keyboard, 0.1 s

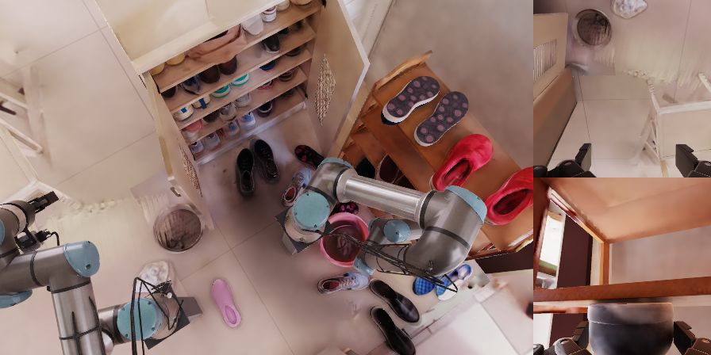R 712 1363 269, 93 31 20, -21 0 98, 87. L -620 993 233, -24 88 40, -86 0 -51, 87. Camera 1979, 0 95 30, 100 0 0

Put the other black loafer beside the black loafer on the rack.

R> a5 r5 s1
